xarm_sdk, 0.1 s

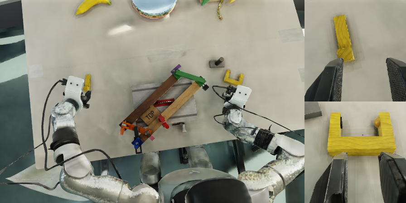R 322 -234 40, 79 -35 -50, -41 -91 0, 23. L 357 328 96, 59 -16 -79, -34 -94 -5, 33. Camera 176 101 833, 16 -2 -99, -10 -99 0
right.set_servo_cartesian([321.5, -233.9, 40.3, -179.8, -60.3, -24.2])
right.set_gripper_position(240)
left.set_servo_cartesian([356.8, 328.4, 96.1, -176.1, -37.3, -22.1])
left.set_gripper_position(344)

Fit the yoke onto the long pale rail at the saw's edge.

right.set_servo_cartesian([321.5, -233.9, 40.3, -179.8, -60.4, -24.1])
right.set_gripper_position(250)
left.set_servo_cartesian([358.3, 337.7, 82.3, -177.6, -39.3, -16.3])
left.set_gripper_position(359)
